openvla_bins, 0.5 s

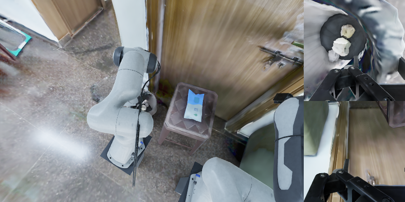R 507 21 588, 21 2 98, -86 -48 19, 87. L -181 22 1405, 13 44 89, -99 5 12, 62. Camera 1500, 0 -45 -89

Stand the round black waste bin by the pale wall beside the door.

128 128 128 128 128 128 254 129 132 136 128 128 128 181
